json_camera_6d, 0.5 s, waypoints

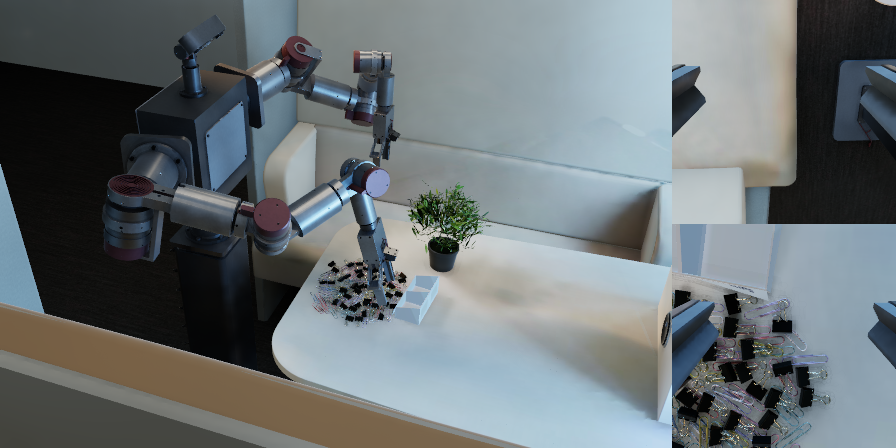R 128 172 1823, 25 83 50, -27 55 -79, 82. L 142 -180 2313, -2 83 56, -36 52 -77, 82. Camera 1267, 0 -83 -56
{"right": {"position": [0.128, 0.172, 1.823], "rotation": [0.928, -0.064, -0.367, -0.273, 0.553, -0.787], "gripper": 0.082}, "left": {"position": [0.142, -0.180, 2.313], "rotation": [0.933, 0.215, -0.289, -0.360, 0.519, -0.775], "gripper": 0.082}}

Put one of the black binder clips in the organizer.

{"right": {"position": [0.112, 0.171, 1.845], "rotation": [0.929, 0.004, -0.369, -0.313, 0.538, -0.783], "gripper": 0.082}, "left": {"position": [0.142, -0.179, 2.312], "rotation": [0.933, 0.214, -0.291, -0.361, 0.520, -0.774], "gripper": 0.082}}
